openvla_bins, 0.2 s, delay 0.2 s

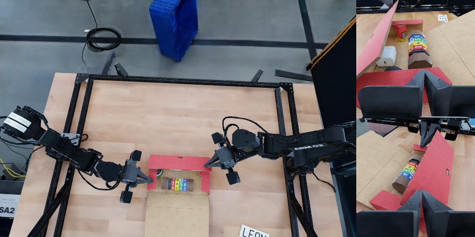R 108 171 889, -84 42 36, -29 -89 36, 0. L -106 233 909, 89 30 35, -15 91 -39, 0. Camera 992, 1 -38 -92

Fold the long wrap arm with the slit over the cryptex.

128 131 134 128 128 128 0 129 129 128 128 128 128 0
